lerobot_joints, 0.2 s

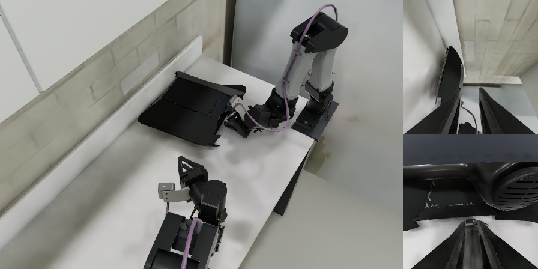R joints 66 103 25 23 47 46, 233 -179 19, 83 5 -55, 7 -100 1, 19. L joints -74 77 9 64 -46 -93, 197 146 182, 88 -47 -5, 4 -3 100, 25. Camera -146 564 974, 35 -52 -78, -83 -56 0
{"right_j1.pos": 66.1, "right_j2.pos": 102.6, "right_j3.pos": 25.0, "right_j4.pos": 22.6, "right_j5.pos": 47.5, "right_j6.pos": 46.1, "right_grip.pos": 21, "left_j1.pos": -74.3, "left_j2.pos": 76.9, "left_j3.pos": 9.1, "left_j4.pos": 63.6, "left_j5.pos": -46.1, "left_j6.pos": -92.5, "left_grip.pos": 28}

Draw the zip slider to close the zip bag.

{"right_j1.pos": 70.8, "right_j2.pos": 108.0, "right_j3.pos": 33.4, "right_j4.pos": 15.0, "right_j5.pos": 51.2, "right_j6.pos": 52.0, "right_grip.pos": 0, "left_j1.pos": -74.3, "left_j2.pos": 76.9, "left_j3.pos": 9.1, "left_j4.pos": 63.6, "left_j5.pos": -46.1, "left_j6.pos": -92.5, "left_grip.pos": 29}
